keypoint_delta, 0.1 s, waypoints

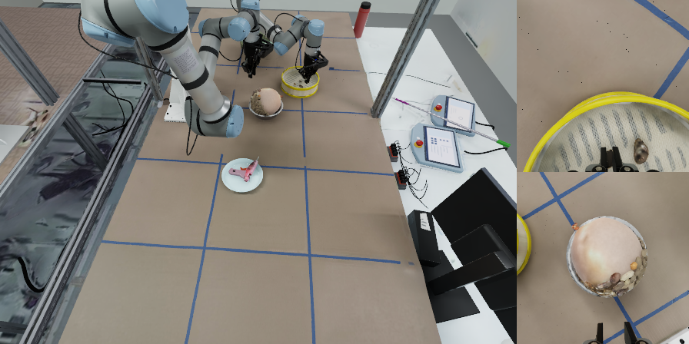R -32 784 1151, 0 100 0, -56 0 -83, 27. L 281 937 1313, 0 100 -1, -86 0 -51, 10. Camera 995, 0 82 58, 100 0 0

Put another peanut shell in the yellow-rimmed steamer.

R499500500503499504498499496 L500512502484500491516500509
